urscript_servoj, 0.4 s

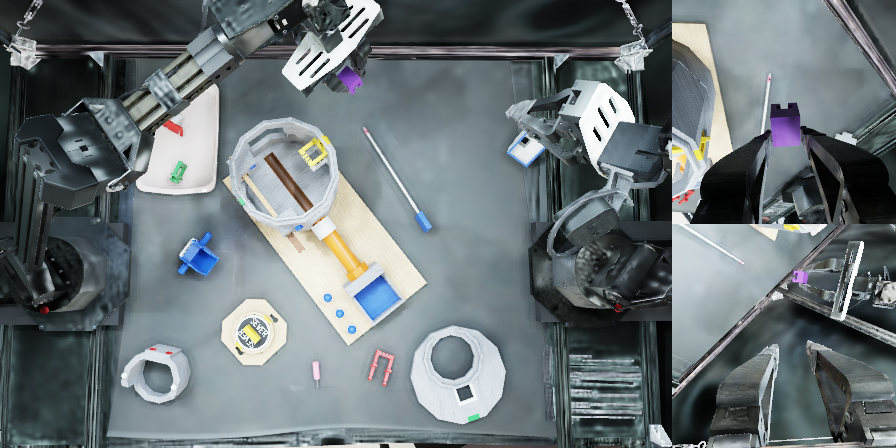R joints -37 -38 23 3 61 -103, 178 -220 351, 39 58 -72, 26 68 69, 24. L joints 36 41 -51 -10 87 -99, 297 -30 189, -2 -27 -96, 68 -71 18, 24. Camera 7 6 846, 10 -2 -99, 0 -100 2
servoj([-0.6524, -0.6597, 0.3973, 0.0554, 1.0561, -1.7944]) # right
rq_move(158) # right
servoj([0.6238, 0.7096, -0.8973, -0.1811, 1.5224, -1.7249]) # left
rq_move(158) # left

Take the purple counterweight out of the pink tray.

servoj([-0.6532, -0.6588, 0.3985, 0.0568, 1.0559, -1.7940]) # right
rq_move(152) # right
servoj([0.6310, 0.9586, -1.0545, -0.0386, 1.6010, -1.9372]) # left
rq_move(255) # left
